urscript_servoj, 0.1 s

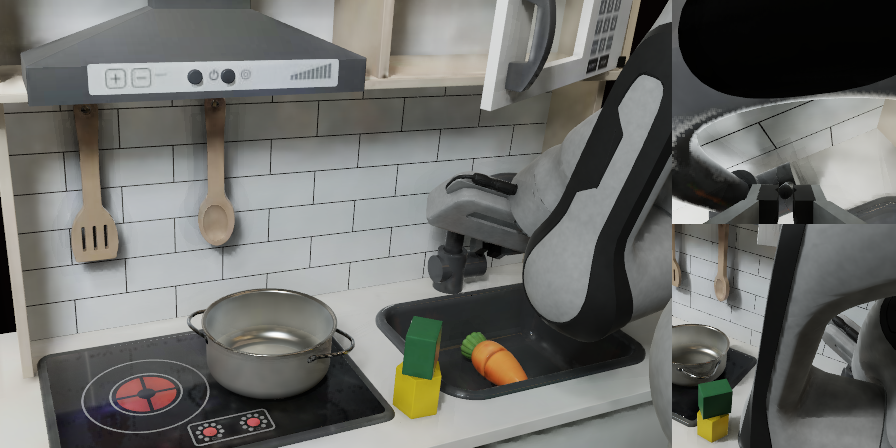R joints -38 22 9 -145 -36 213 75, 527 -157 116, 71 2 -70, -27 -92 -29, 8. Camera -112 347 460, 83 -40 -38, -41 -91 6
servoj([-0.6627, 0.3915, 0.1647, -2.5338, -0.6237, 3.7154, 1.3162])
rq_move(229)

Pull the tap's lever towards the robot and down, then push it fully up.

servoj([-0.6333, 0.3753, 0.1273, -2.5882, -0.5822, 3.6963, 1.2300])
rq_move(233)
